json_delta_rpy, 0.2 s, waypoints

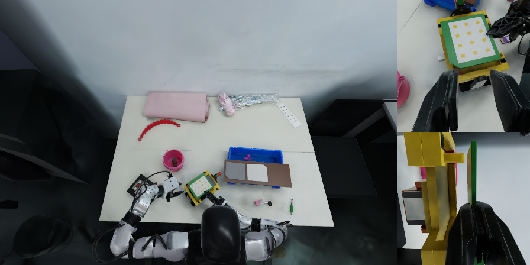R 221 34 128, 61 79 -1, 0 2 100, 4. L 221 152 211, 29 -71 -64, -92 -38 1, 32. Camera 15 51 1146, 47 3 -88, 4 -100 -1

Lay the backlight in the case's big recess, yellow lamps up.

{"right": {"position": {"x": -5.0, "y": 3.1, "z": 1.5}, "rotation": {"roll": 0.8, "pitch": 0.4, "yaw": 0.7}, "grip": 0.00}, "left": {"position": {"x": 0.0, "y": -0.1, "z": 0.2}}}
